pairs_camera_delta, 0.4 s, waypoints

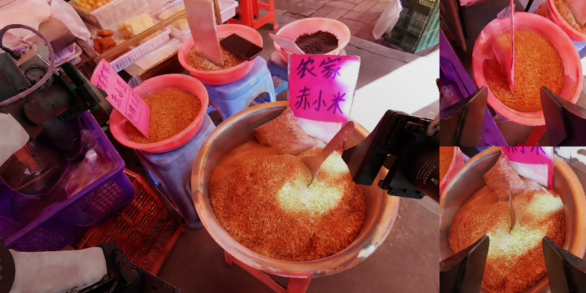R 236 16 384, -7 -43 90, 98 14 14, 66. L -321 -120 611, 7 -50 86, 90 -35 -27, 65. Camera 1057, -20 -59 -78

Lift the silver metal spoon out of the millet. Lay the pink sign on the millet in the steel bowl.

R: position x=-5 y=-7 z=-3 rotation rx=+1.3 ry=-1.0 rz=+0.6 grip=-1 | L: position x=-2 y=-4 z=-2 rotation rx=+1.7 ry=+0.4 rz=-0.3 grip=+1
